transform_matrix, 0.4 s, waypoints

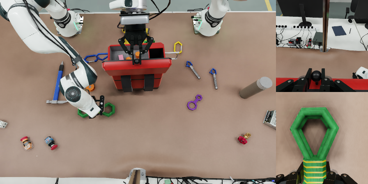R 624 -257 18, -3 4 -100, 100 4 -2, 45. L 538 13 480, 76 4 -64, 6 -100 1, 23. Camera 863 31 1039, -33 -2 -94, -1 100 -2
right matrix: -0.044 0.999 -0.026 0.624 0.998 0.045 0.036 -0.257 0.037 -0.025 -0.999 0.018; gripper: 0.045
left matrix: 0.643 0.059 0.764 0.538 0.047 -0.998 0.038 0.013 0.765 0.012 -0.644 0.480; gripper: 0.023

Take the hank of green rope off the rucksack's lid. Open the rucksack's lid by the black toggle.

right matrix: -0.057 0.998 -0.008 0.627 0.998 0.057 0.005 -0.265 0.005 -0.008 -1.000 0.017; gripper: 0.005
left matrix: 0.651 0.059 0.757 0.563 0.034 -0.998 0.049 0.014 0.758 -0.006 -0.652 0.468; gripper: 0.000
